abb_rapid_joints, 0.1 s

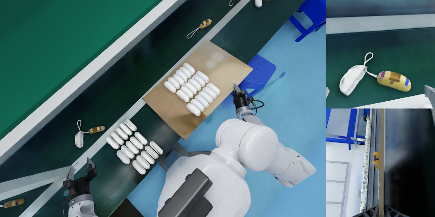R joints 30 73 -65 -80 133 2 45, 78 -585 71, 78 -60 -15, -19 1 -98, 3. L joints 155 -31 -125 -133 -67 18 7, 363 283 216, 81 -25 -54, -23 -97 9, 83. Camera 164 -44 927, 15 -16 -98, -73 -69 0
T_ROB_R: MoveAbsJ [29.9,72.7,-65.1,-80.2,133.4,2.2,44.6], vmax, fine, tool0;
T_ROB_R: g_MoveTo 2.9;
T_ROB_L: MoveAbsJ [155.3,-31.1,-125.3,-132.6,-66.5,17.7,6.7], vmax, fine, tool0;
T_ROB_L: g_MoveTo 82.6;

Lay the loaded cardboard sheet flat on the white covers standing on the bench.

T_ROB_R: g_MoveTo 0.0;
T_ROB_L: MoveAbsJ [149.0,-32.0,-116.9,-131.0,-69.7,15.7,8.3], vmax, fine, tool0;
